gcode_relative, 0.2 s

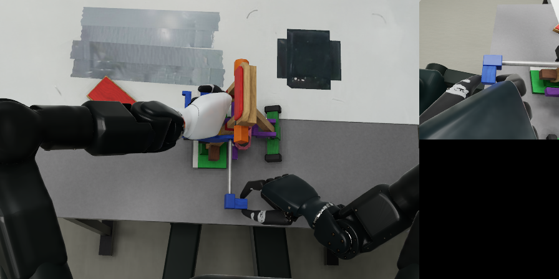R 278 -33 126, -13 81 -57, 99 11 -7, 19, tips -12 75 196, -5 113 194, -15 81 136, -37 91 130, -58 103 126. L 454 62 144, 28 22 -93, 5 -98 -21, 39, tips 17 52 190, 26 143 188, 33 95 136, 54 101 128, 77 112 122. Camera 129 26 1140, 26 1 -96, 3 -100 0

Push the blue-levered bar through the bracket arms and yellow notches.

T1 G91 G1 X2.7 Y-0.7 Z-0.4 A0.0 B0.0 C0.0 S0.0
T2 G91 G1 X0.0 Y0.0 Z0.0 A0.0 B0.0 C0.0 S0.0
